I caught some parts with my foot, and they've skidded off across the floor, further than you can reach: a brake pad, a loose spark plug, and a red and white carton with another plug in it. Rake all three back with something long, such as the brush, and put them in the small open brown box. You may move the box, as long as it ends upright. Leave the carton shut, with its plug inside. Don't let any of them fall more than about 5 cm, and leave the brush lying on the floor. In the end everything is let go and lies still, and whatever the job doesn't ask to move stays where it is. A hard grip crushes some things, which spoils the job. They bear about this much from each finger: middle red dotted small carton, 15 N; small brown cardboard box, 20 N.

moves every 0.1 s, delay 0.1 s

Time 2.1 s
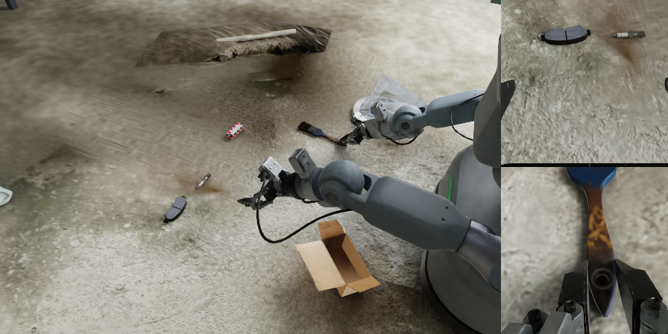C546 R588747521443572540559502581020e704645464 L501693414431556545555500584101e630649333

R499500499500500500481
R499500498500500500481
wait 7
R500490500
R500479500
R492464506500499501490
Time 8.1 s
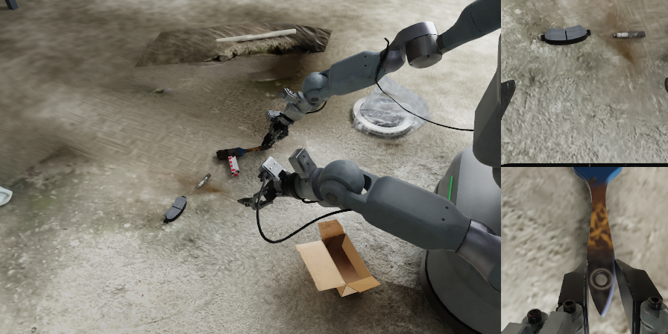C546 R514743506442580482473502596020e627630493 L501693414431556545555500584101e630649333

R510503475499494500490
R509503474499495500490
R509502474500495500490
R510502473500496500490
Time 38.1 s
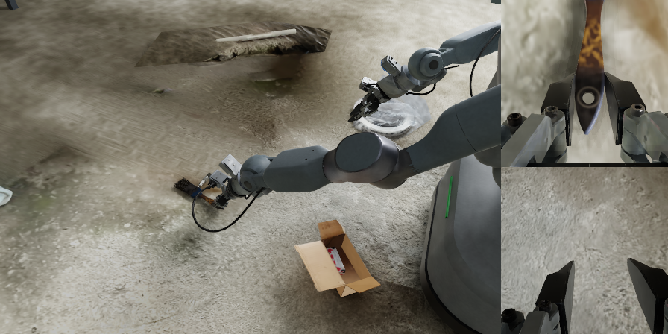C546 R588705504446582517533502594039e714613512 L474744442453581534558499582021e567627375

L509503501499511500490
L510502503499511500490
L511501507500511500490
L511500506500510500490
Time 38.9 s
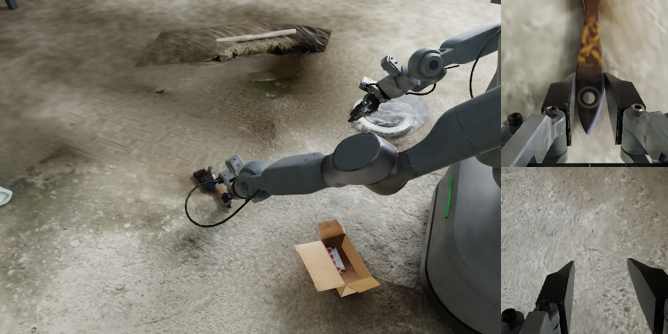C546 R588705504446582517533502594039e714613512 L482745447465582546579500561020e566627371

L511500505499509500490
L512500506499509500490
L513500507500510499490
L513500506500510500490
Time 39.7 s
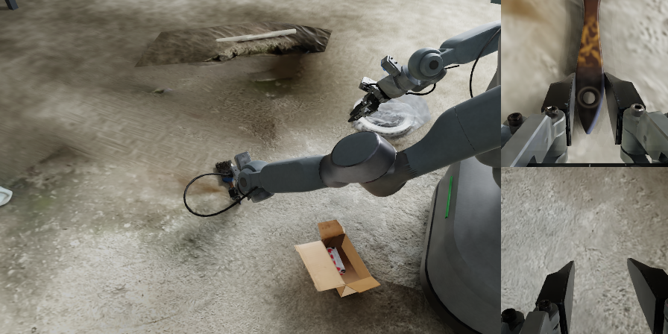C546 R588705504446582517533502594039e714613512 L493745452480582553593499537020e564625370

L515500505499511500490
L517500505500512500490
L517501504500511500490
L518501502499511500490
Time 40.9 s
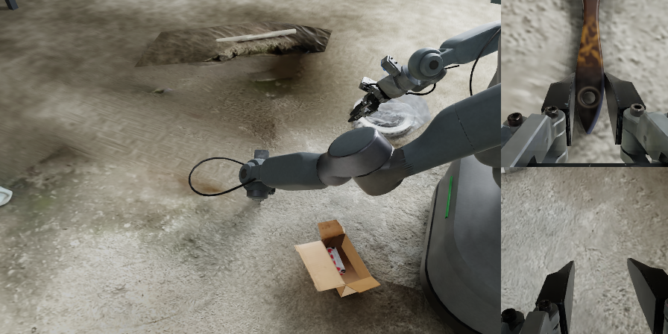C546 R588705504446582517533502594039e714613512 L515745455508583555599499487020e562623369

L521500496499510500490
L524500496500509500490
L528501494500507500490
L531501494500505500490
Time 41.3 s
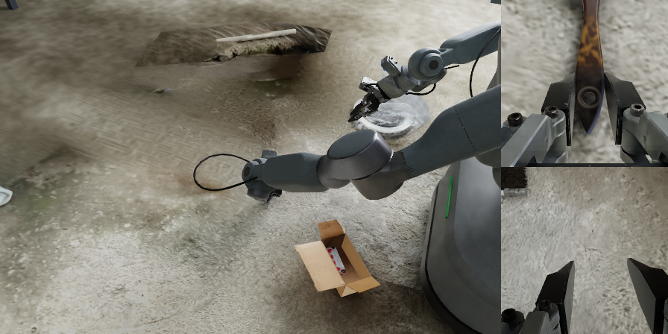C546 R588705504446582517533502594039e714613512 L523745453515584553597500474020e561622365

L534501493500504499490
L534500494500504499490
L531500494
L528500494
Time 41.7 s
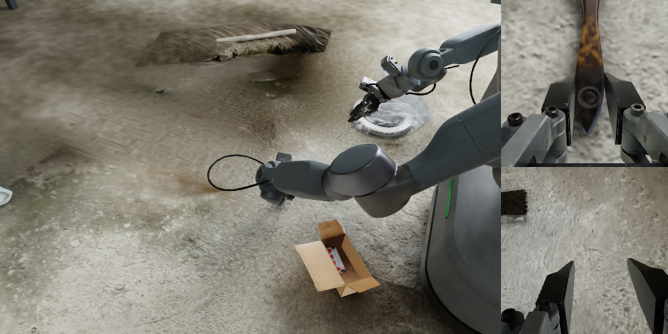C546 R588705504446582517533502594039e714613512 L534745450517584552595500469020e560622355

L526501493
L524501493
L521501493e506504483
L519501494e507505485
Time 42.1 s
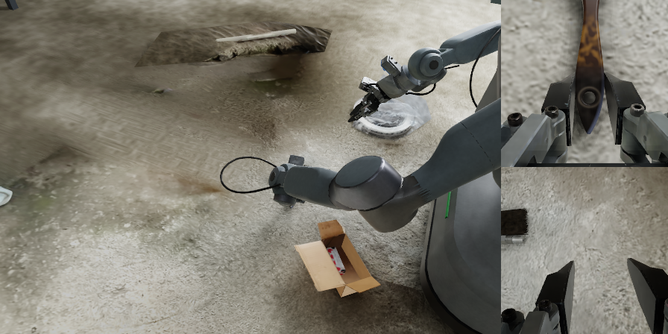C546 R588705504446582517533502594039e714613512 L543745447517584552595500469020e561622348

L511500497
L505499500
hold
hold
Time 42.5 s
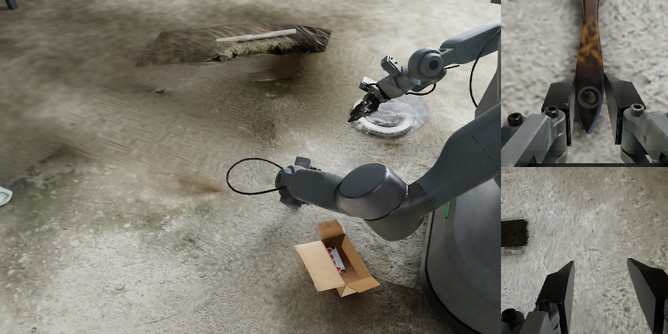C546 R588705504446582517533502594039e714613512 L546745446518584552595499468020e562623345

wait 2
L494495501
L489489503
L484475506503499500490
L484464507505499499490
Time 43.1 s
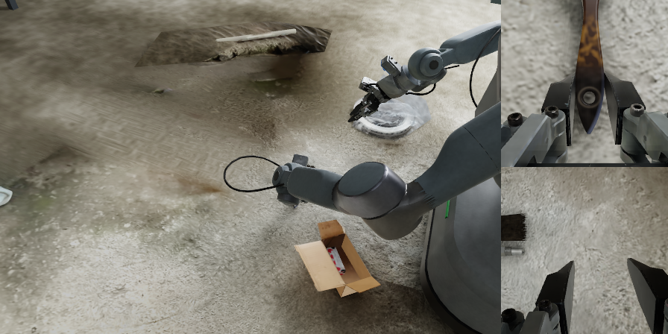C546 R588705504446582517533502594039e714613512 L544742447518583552595499469020e562622344

L489473514504495499490
L495485523503490499490
L505508529502488499490
L507524532500486499490
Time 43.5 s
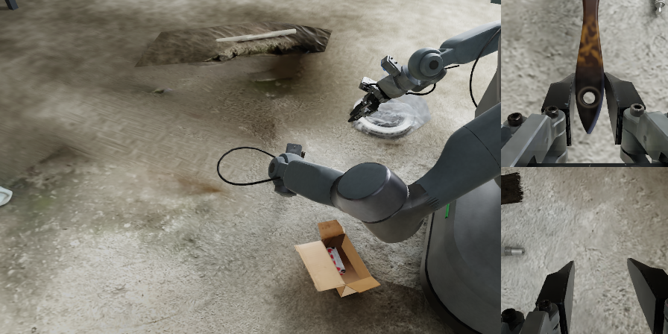C546 R588705504446582517533502594039e714613512 L538734453512581558598501479020e561621343

L507529519499491499490
L503527505500496499490
L496523496
L498519497
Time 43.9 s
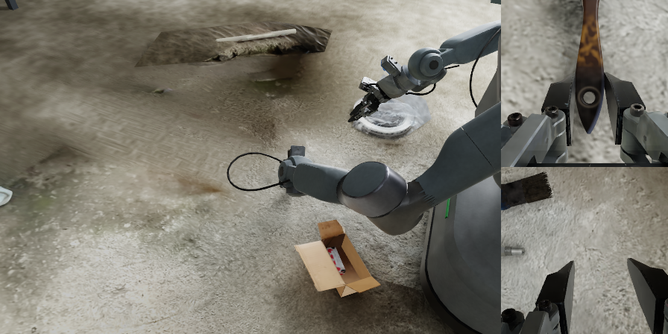C546 R588705504446582517533502594039e714613512 L540743460507580559599500490020e566627351

L500510499499500500520
L501504498499500500520
L501501499500500500517
L501501500500500500506
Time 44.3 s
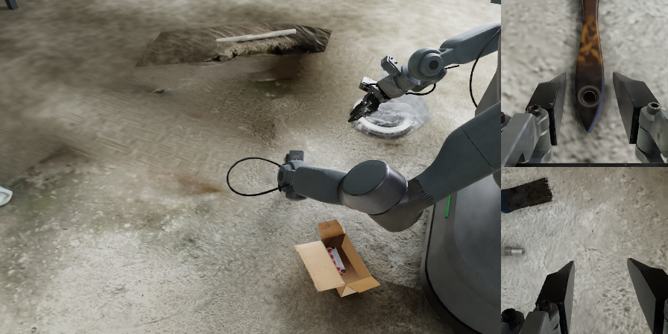C546 R588705504446582517533502594039e714613512 L540747460506581559600500490036e567629353

L501501499
L501501499
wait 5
L500493500
L500485500
L503470506500501500500
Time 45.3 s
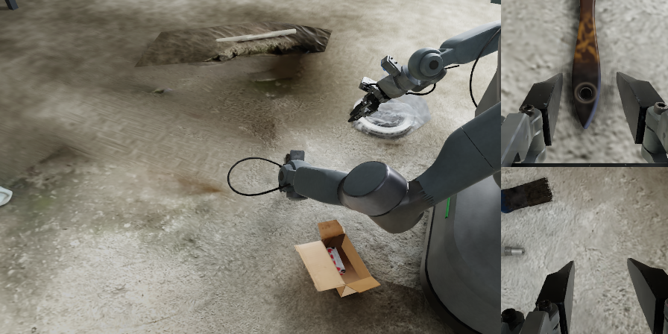C546 R588705504446582517533502594039e714613512 L540746459506581558600499490039e566628351

L507458511501502500500
L521463525501506500500
L532476532500508500500
L545488541500510500500
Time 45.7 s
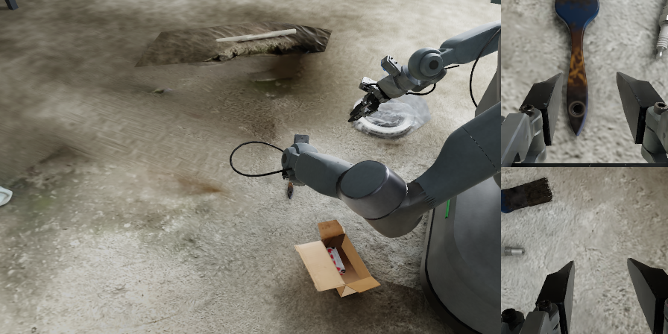C546 R588705504446582517533502594039e714613512 L545734463508582557599499486039e563625349

L549496543499511500500
L544500538499510500495
L534501531499509501495
L519502517498505501500
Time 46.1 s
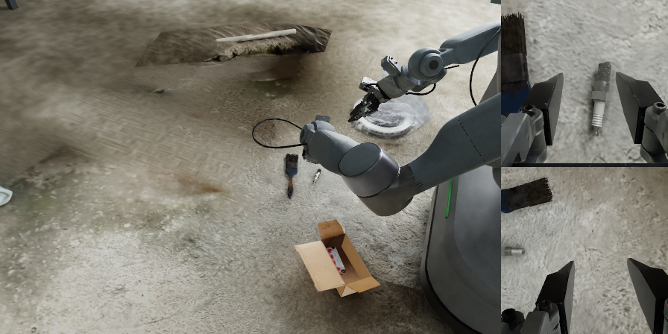C546 R588705504446582517533502594039e714613512 L563732480517582554596499472037e564626360

L512500512499503500500
L503501505
L500501502
hold
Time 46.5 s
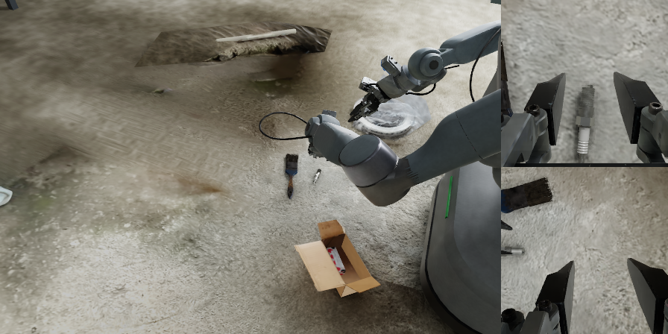C546 R588705504446582517533502594039e714613512 L568732484518583552595499468035e565626366

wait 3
L498504496500502500500
L496510490500504500500
L492519482500506500500
L489526477499507500500
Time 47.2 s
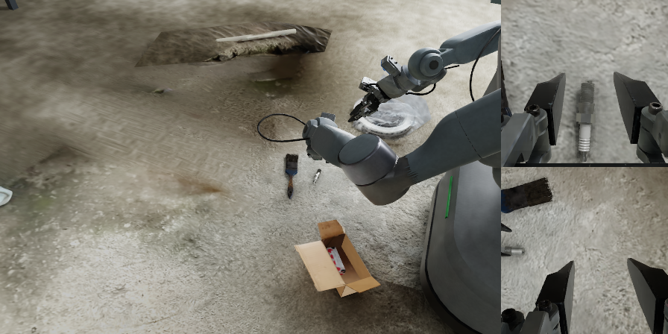C546 R588705504446582517533502594039e714613512 L568734482521583552593499463035e565626366

L489528481498504501500
L493524491
L501518497
L500516497
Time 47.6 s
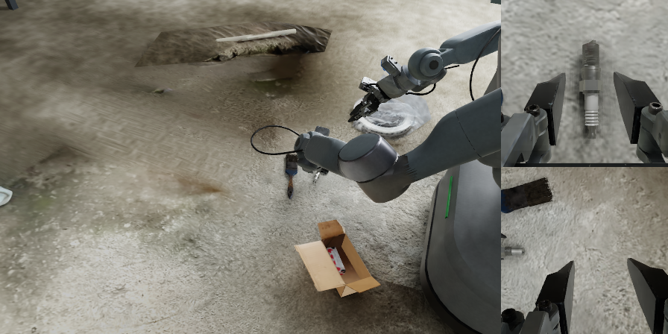C546 R588705504446582517533502594039e714613512 L565744477524583550591500458035e566627368

L499510498500500500465
L500504499500500500465
L500501498500500500477
L500501499500500500483
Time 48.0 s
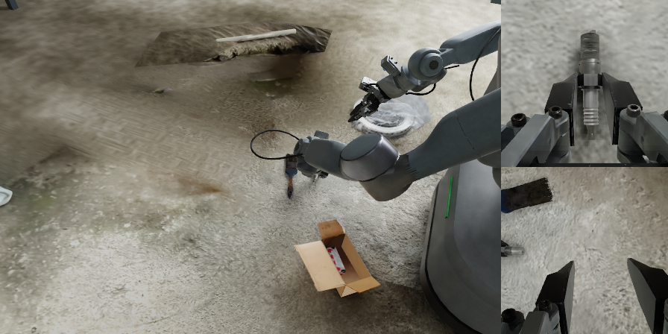C546 R588705504446582517533502594039e714613512 L565747476524583550591500458018e567628370

L501501499500500500483
L500501499499500500483
hold
hold
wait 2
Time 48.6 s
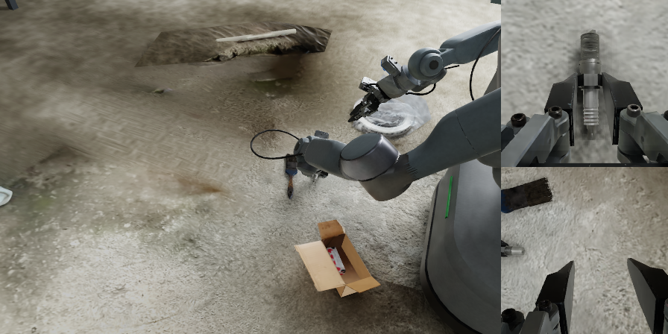C546 R588705504446582517533502594039e714613512 L565747476524583550591500458018e566628369

L500492499
L500483499
L501463496501499500490
L502448493501498500490
L506449477501495500490
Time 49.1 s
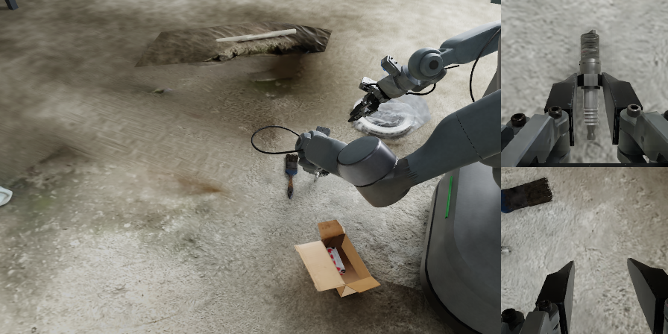C546 R588705504446582517533502594039e714613512 L564739472522585548592499460018e564625361

L510455463501493501490
L514468446499491500490
L516473444499491500490
L515477442498490500490
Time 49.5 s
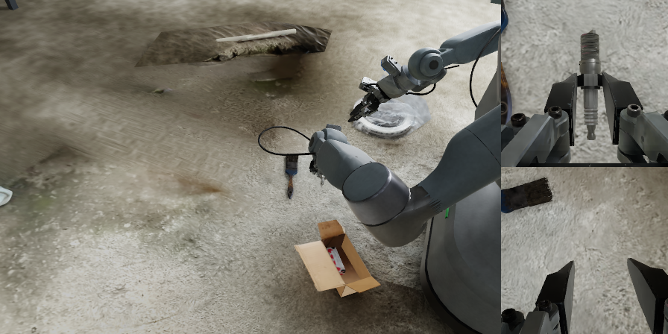C546 R588705504446582517533502594039e714613512 L566725452514587548596500472018e562619337

L514479441498489500490
L513481441498490500490
L512483439498490500490
L511484439498489500490
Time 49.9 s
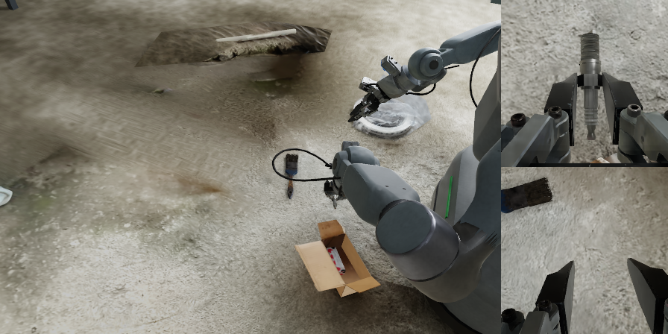C546 R588705504446582517533502594039e714613512 L569720425506589545599499488018e569611312

L511485438497489499490
L511487439497489499490e518461459
L509489439497489500490e518458464
L510496444497490500490
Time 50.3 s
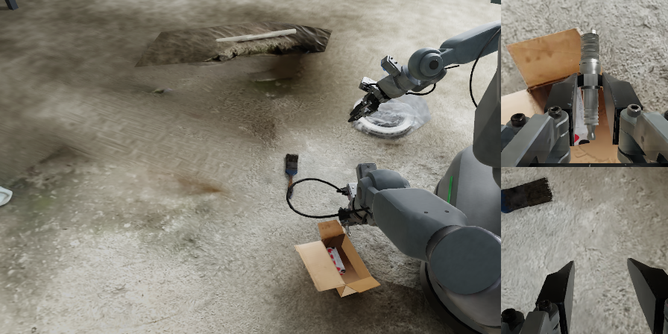C546 R588705504446582517533502594039e714613512 L572715398499592540600499505018e578598293

L509500452498491499490
L507500469499494499490
L503500480499497500490
L502498495
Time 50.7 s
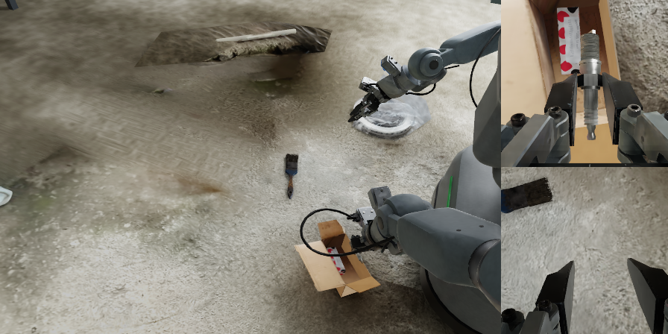C546 R588705504446582517533502594039e714613512 L575716380495593536599499516018e584587285

L500498499
L499498502
L499498502
L499498502
L499498502
L499498502
L499499501
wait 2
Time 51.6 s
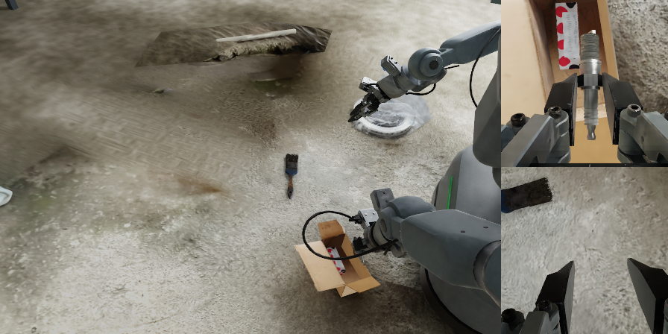C546 R588705504446582517533502594039e714613512 L576715379495593537599499516018e584586285

L498510501
L498521502500499500490
L499537500
L500546498
L500544495
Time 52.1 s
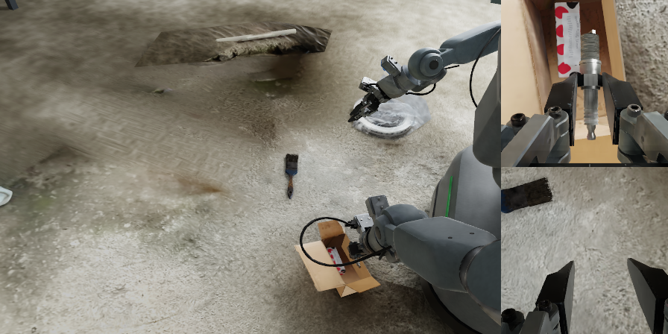C546 R588705504446582517533502594039e714613512 L575725381495592538599499517018e583592288

L500537495
L501528496
L502522497
L501512497499499500514
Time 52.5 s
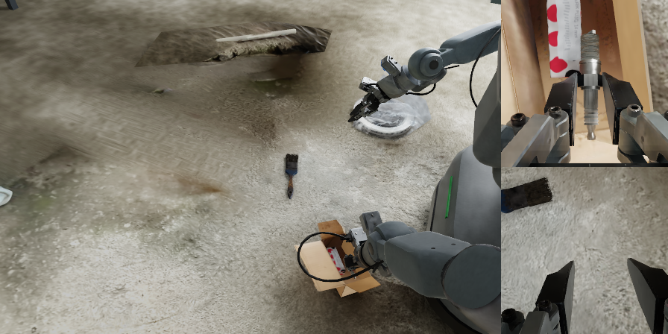C546 R588705504446582517533502594039e714613512 L575738380494593537598499517018e582601292

L502505498499500500505
L502502499
hold
hold
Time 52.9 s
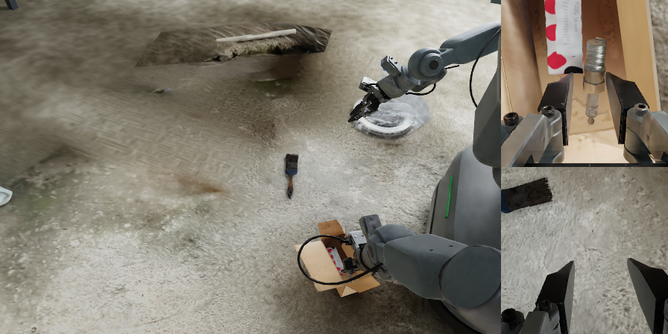C546 R588705504446582517533502594039e714613512 L575740380494593536598499518023e582602293

hold
hold
hold
hold
